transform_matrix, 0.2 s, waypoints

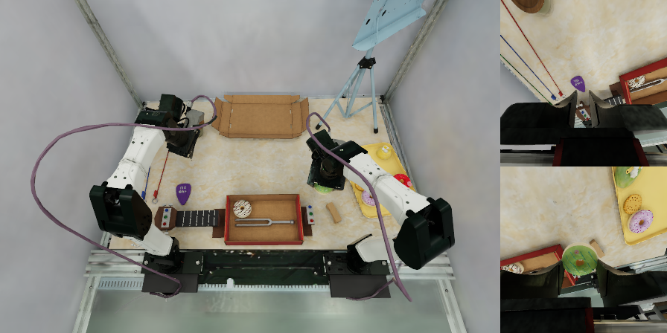R 233 -209 136, 32 -14 -94, -29 -96 4, 60. L 330 256 189, 34 -15 -93, -42 -91 0, 24. Camera -162 0 960, 50 4 -87, 1 -100 -4
right matrix: 0.904 -0.287 0.318 0.233 -0.255 -0.957 -0.137 -0.209 0.344 0.043 -0.938 0.136; gripper: 0.060
left matrix: 0.845 -0.415 0.336 0.330 -0.387 -0.910 -0.152 0.256 0.369 -0.001 -0.929 0.189; gripper: 0.024

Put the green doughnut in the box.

right matrix: 0.913 -0.239 0.330 0.224 -0.198 -0.968 -0.154 -0.183 0.356 0.075 -0.931 0.141; gripper: 0.058
left matrix: 0.845 -0.416 0.336 0.330 -0.387 -0.909 -0.153 0.256 0.369 -0.001 -0.929 0.188
